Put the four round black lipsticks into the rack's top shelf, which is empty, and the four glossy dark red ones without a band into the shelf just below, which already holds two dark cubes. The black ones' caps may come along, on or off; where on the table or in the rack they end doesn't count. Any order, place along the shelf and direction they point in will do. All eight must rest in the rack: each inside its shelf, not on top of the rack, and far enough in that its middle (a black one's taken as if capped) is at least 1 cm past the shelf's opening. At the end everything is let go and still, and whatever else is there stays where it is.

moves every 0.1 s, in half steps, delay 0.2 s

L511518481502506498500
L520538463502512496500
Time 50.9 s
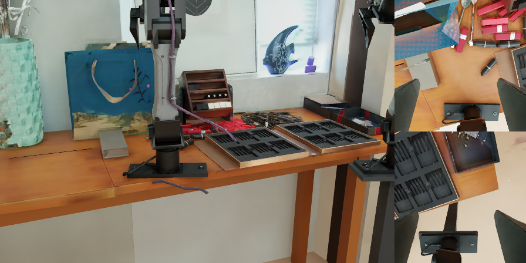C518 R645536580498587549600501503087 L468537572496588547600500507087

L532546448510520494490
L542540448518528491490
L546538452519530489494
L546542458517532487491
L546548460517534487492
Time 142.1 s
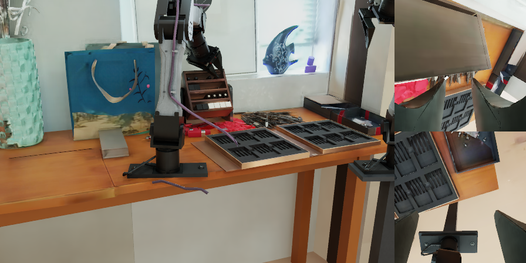C518 R645536580498587549600501503087 L519566620532576557555436554029

L500504496
L500504496
L500504496
L500504496
L500504496
L500504496
L500504496
L500504496
L500504496
L500504496
L500504496
L500504496
L500504496
L500504496
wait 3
L500496500
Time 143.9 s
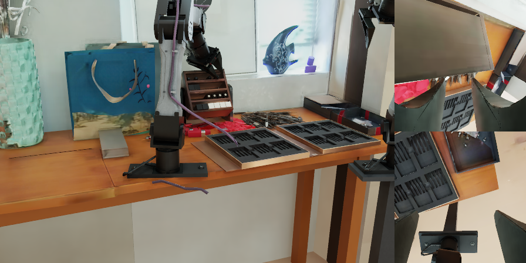C518 R645536580498587549600501503087 L519567620532576556555437555029

L500496500
hold
L500496500
hold
L505492470494496502500
L509490439488494505500
L505488446490492504500
L506478468504500506500
L499484482510506510500
L499490482513512513500
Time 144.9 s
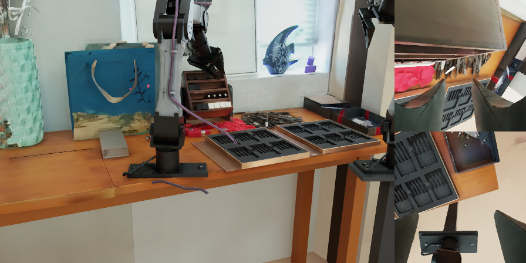C518 R645536580498587549600501503087 L520565613531579553556440557029

L501486482517516515500
L499494478521524521500
L493506472523528527500
L488516469524532533500
L488522467524536535500
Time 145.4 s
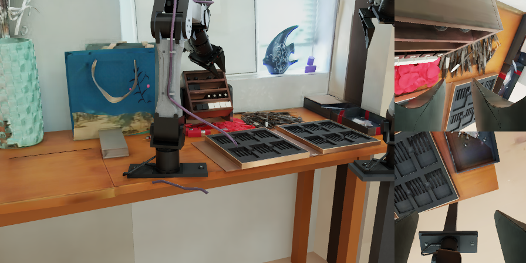C518 R645536580498587549600501503087 L520565609531575558566439544029

L488520469526536535500
L488520469526536537500
L486520469526536537500
L487520471524536537500
L487522471524536537500
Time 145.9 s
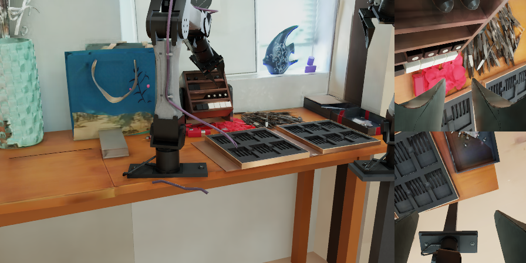C518 R645536580498587549600501503087 L519569602530571563584449518029

L489522471524538537500
L489522471526538537500
L487520471526538535500
L492522466526540533510
L500522464524542531510
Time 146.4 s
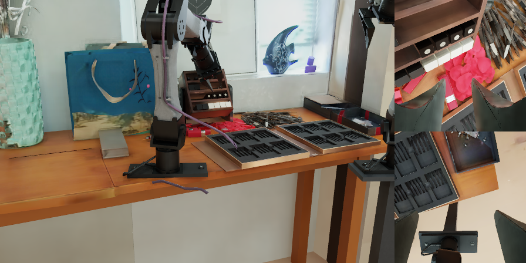C518 R645536580498587549600501503087 L517574596532567567594466490029

L498526464524544531506
L494530464524542531500
L482536465524540533500
L472540467524538533500
L470546465524538533500
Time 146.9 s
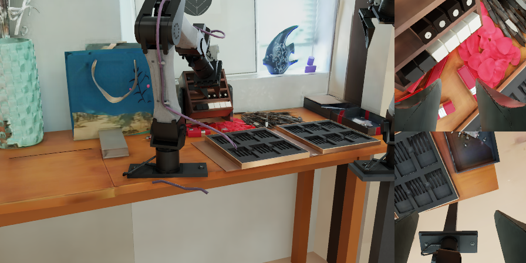C518 R645536580498587549600501503087 L514581589535563569593488464038

L470550463524538533500
L470552461524540531500
L472552463524540531500
L479556473517536527500
L487556483509530524500
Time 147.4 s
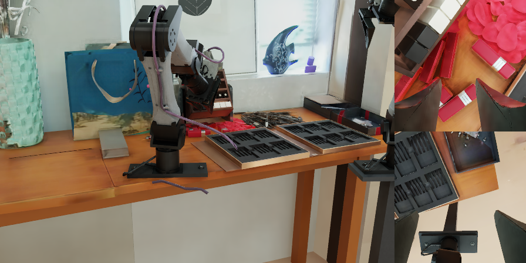C518 R645536580498587549600501503087 L508591581539559571582513445038

L494544492505522516500
L500530508502516510500
L503514520502510504500
L505506526502506500500
L505498528
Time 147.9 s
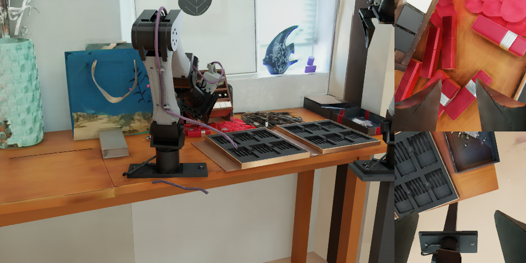C518 R645536580498587549600501503087 L506599581541559570573525436038

L507492530
L508486532506502498500
L508484534506502498500
L506490532
L506494532
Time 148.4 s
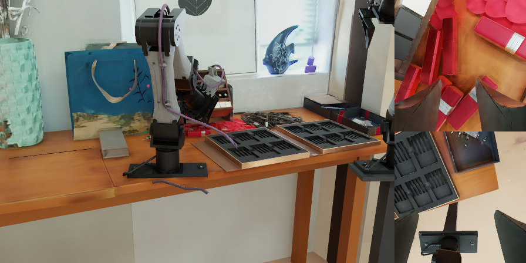C518 R645536580498587549600501503087 L507600583542559569572526435038

L505492528
L505488522
L505486520
L505484520504502496500
L505484520504502496500
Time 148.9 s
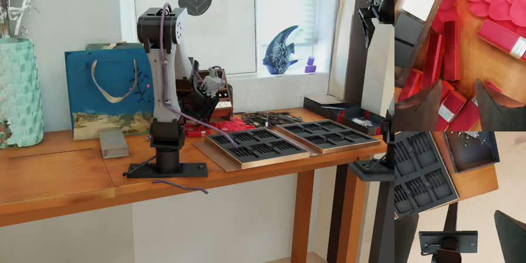C518 R645536580498587549600501503087 L507602585541559569572526435038

L505486518
L505486518
L505486518
L503486518
L505486518
L505486518
L505486518
L505486518
L505486518
L505490514
L502496506
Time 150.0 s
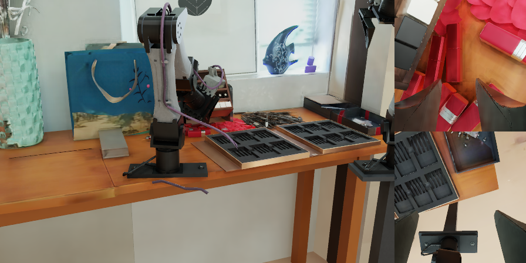C518 R645536580498587549600501503087 L507600586542558570572525435038

hold
hold
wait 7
L500504504498500500495
L498508506496500502495
L498512506496500502495
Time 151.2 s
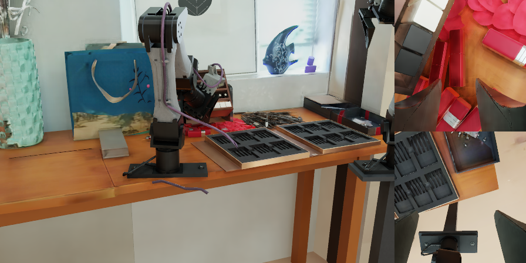C518 R645536580498587549600501503087 L507600587543558570572525435037

L498512504
L498516502494498500500
L500514504494498500500
L500516506494500500500
L500516506494500500500
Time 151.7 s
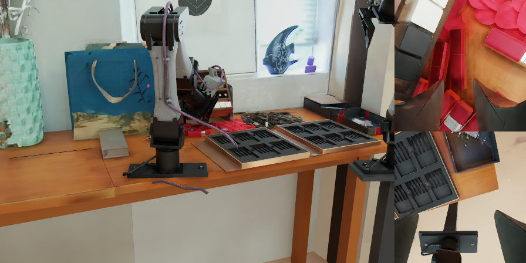C518 R645536580498587549600501503087 L507602588543560568571524434032

L500518506492500500500
L502516506494500500500
L502512502
L500514500494500502500
L500514502
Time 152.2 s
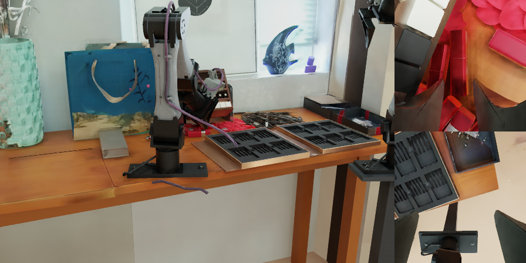C518 R645536580498587549600501503087 L507606590542563565571522433032

L500512502
L500508498
hold
hold
hold
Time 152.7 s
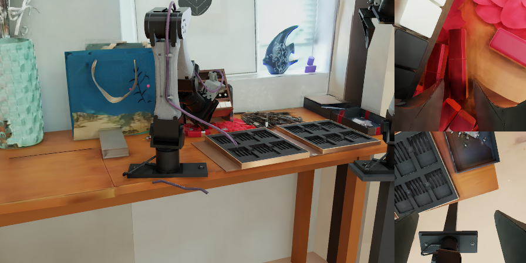C518 R645536580498587549600501503087 L507607591542564565571521433032

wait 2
L498500500500498500495
L496500502500498502495
L496500502500500502494
L498500502500500500494
L498500500500498500494
L498502498498498500494
L496502498498498500494
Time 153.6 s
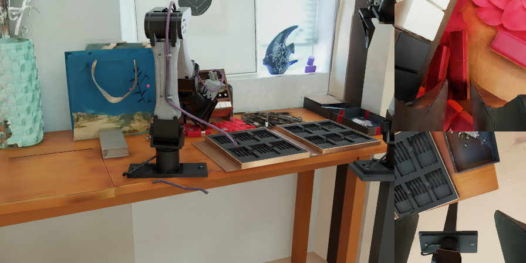C518 R645536580498587549600501503087 L507606591542563565571522433022

L496502498500498500494
L498502498500498500495
L496502498498498500495
L496502498498498500507
L496502498
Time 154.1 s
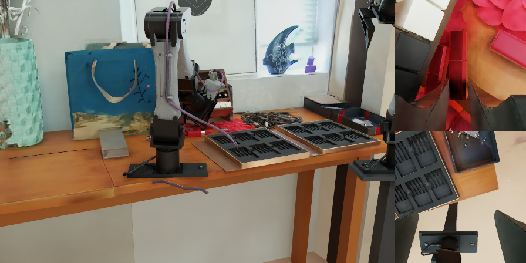C518 R645536580498587549600501503087 L507606591542563565571522433020

hold
L496502498
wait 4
L500496500502500500505
L500490500
L500484502506500500500
L500478504508500500500
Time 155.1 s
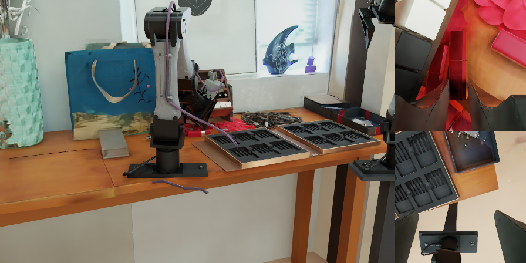C518 R645536580498587549600501503087 L507606591542564565571521433020

L500472504510500500500
L500470506510500500500
L500476504508500500500
L500482502506500500500
L500486496502498504500
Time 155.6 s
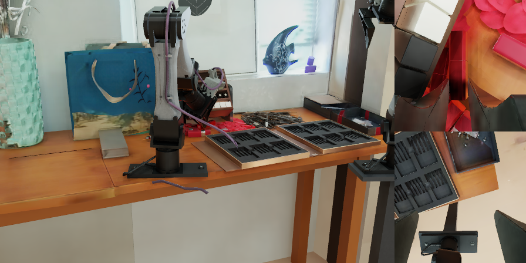C518 R645536580498587549600501503087 L507604592542562566571523434020

L502486492498498508500
L502482490496498510500
L506472500500498510500
L508464504504500508500
L510460506504500506500
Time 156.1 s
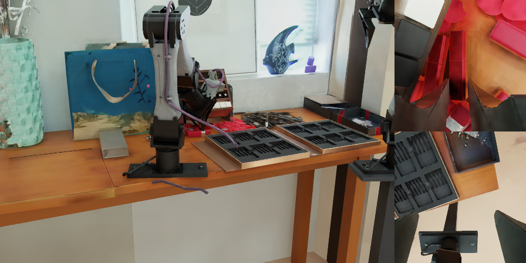C518 R645536580498587549600501503087 L506605588538569562572521433020

L510462504504502506500
L512462503502502508500
L512464501500502508500
L512464503500502508500
L510472502496498506500
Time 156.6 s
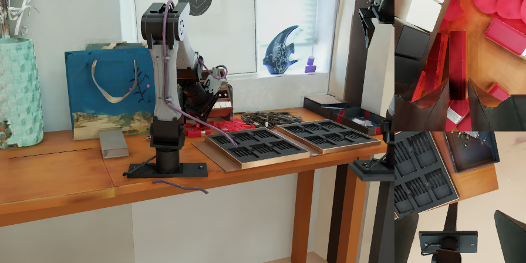C518 R645536580498587549600501503087 L506602587534574558570521432020

L512480497492496506500
L512486499494496504500
L512486507500498502500
L509488514506502500500
L509490516508506498500
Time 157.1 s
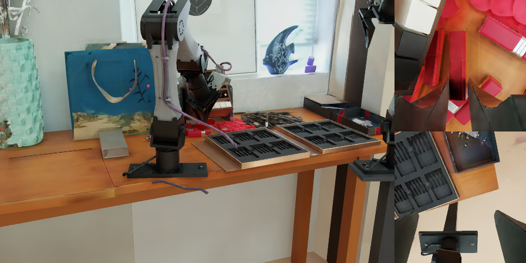C518 R645536580498587549600501503087 L507599586530578554570520432020

L511490514508506498500
L513490511506506498500
L514492509504506496500
L514492509506506496500
L512494507504506496500
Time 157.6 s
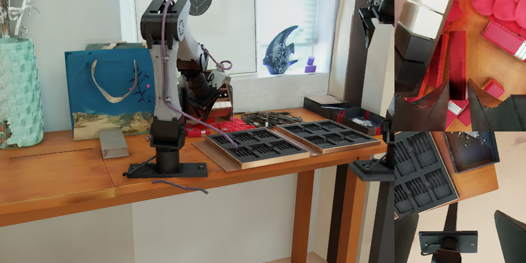C518 R645536580498587549600501503087 L507598587530578555570521432020

L512494507504506498500
L512496505504506498500
L510496506504506498500
L510496506504504498500
L510496506504504498500
L510496506504504498500
L510496506504504498500
L510496506504504498500
L510498504
L508500502
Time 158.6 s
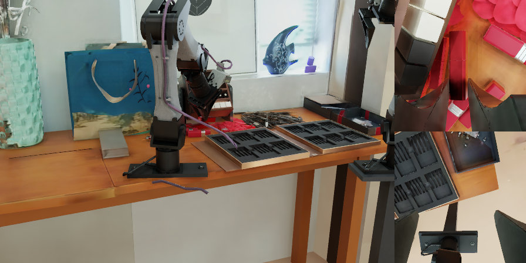C518 R645536580498587549600501503087 L508598588531576556570522432020

L504500500
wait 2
L504500500
L504500500
L505502470494498500500
L505502440490494502500
L503502436488494505500
L506470456494480502500
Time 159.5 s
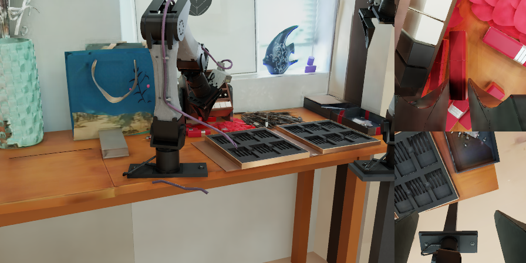C518 R645536580498587549600501503087 L509597586532577554569521430020

L507442476496466500500
L509436488494454498500
L506434504496444498500
L500444500492438500500
L496450496490436500500
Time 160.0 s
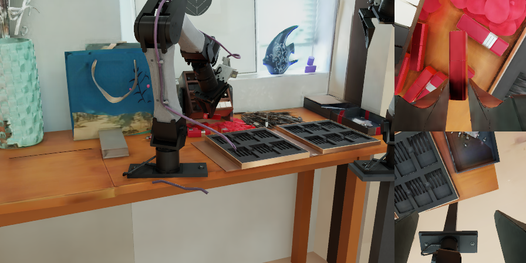C518 R645536580498587549600501503087 L513589579525582552577516439020

L496450500492436500500
L496450502492436500500
L494450508494436500500
L495452514494438500500
L489462521496444500500
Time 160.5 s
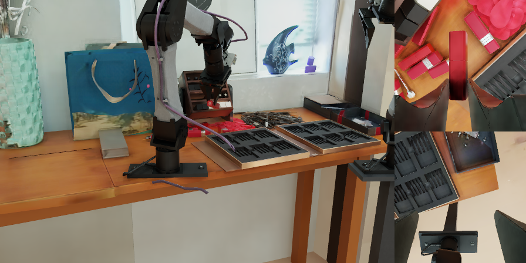C518 R645536580498587549600501503087 L514579577506588548593512466020

L485470523498452500500
L481478521498458502500
L479478519498460502500
L477474527496454502500
L476468535494448502500
